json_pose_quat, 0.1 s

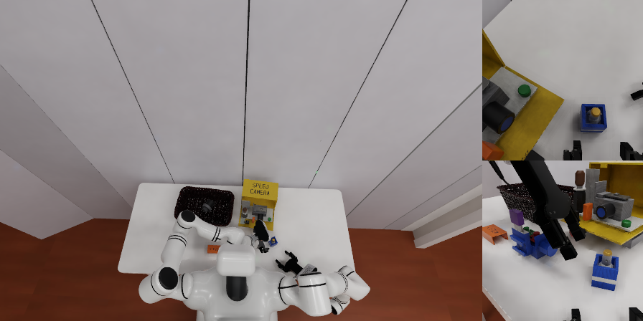R 196 -223 28, 64 61 -47, 69 -72 1, 60. L 251 -127 72, 21 -45 -87, -91 -42 0, 51. Camera -96 -8 1435, 52 1 -85, 4 -100 1
{"right": {"position": [0.196, -0.223, 0.028], "rotation": [0.188, -0.796, -0.322, -0.477], "gripper": 0.060}, "left": {"position": [0.251, -0.127, 0.072], "rotation": [0.136, 0.815, -0.521, 0.215], "gripper": 0.051}}

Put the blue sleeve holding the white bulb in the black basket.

{"right": {"rotation": [0.188, -0.796, -0.321, -0.477], "gripper": 0.061}, "left": {"position": [0.256, -0.135, 0.065], "rotation": [0.136, 0.815, -0.520, 0.214], "gripper": 0.050}}
